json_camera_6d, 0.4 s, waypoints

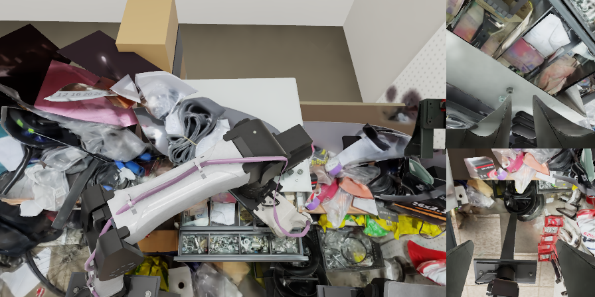R 403 1 554, -1 -2 100, 100 2 1, 87. L 35 91 650, 3 47 88, -72 62 -30, 21. Camera 1953, 1 -47 -88
{"right": {"position": [0.403, 0.001, 0.554], "rotation": [0.016, -1.000, -0.019, 1.000, 0.016, 0.006], "gripper": 0.087}, "left": {"position": [0.035, 0.091, 0.650], "rotation": [0.689, 0.628, -0.362, -0.724, 0.620, -0.302], "gripper": 0.021}}

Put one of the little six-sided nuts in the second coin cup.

{"right": {"position": [0.403, 0.001, 0.554], "rotation": [0.016, -1.000, -0.020, 1.000, 0.016, 0.007], "gripper": 0.087}, "left": {"position": [0.031, 0.076, 0.666], "rotation": [0.646, 0.684, -0.338, -0.763, 0.592, -0.262], "gripper": 0.020}}
